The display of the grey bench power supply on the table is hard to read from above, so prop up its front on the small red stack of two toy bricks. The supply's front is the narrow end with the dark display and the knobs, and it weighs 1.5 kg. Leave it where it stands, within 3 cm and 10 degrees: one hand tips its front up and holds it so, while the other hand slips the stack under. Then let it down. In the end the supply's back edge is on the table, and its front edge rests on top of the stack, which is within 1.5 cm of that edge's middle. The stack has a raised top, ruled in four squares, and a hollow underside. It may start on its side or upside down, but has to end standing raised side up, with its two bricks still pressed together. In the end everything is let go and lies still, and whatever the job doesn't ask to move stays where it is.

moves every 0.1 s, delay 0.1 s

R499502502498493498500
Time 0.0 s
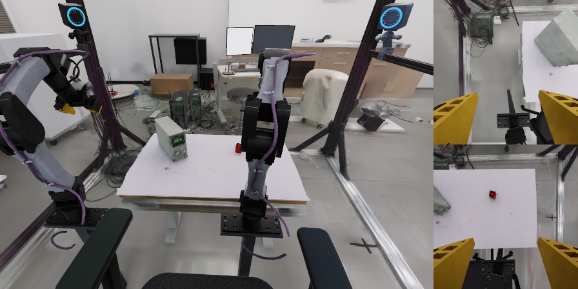C533 R546586426502590544600500494093 L366585431503590543600500494093

R498505504495486497500
R495510510493480495500
R491513513492477495500
R487516517492475495500
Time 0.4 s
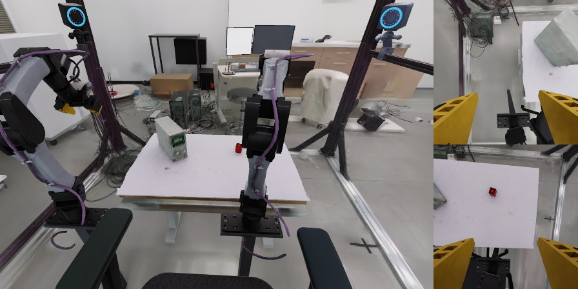C533 R547590429501592539600497504093 L366585431503590543600500494093

R483519520493473495500
R483522524494474495500
R483524528495475495500
R487518524497481496500
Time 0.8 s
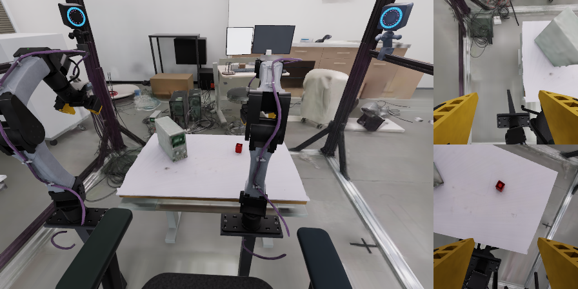C533 R541599436496596528595495531093 L366585431503590543600500494093

R488520526497482496500
R488522527497482495500
R489521526498483495500
R489523529498482495500
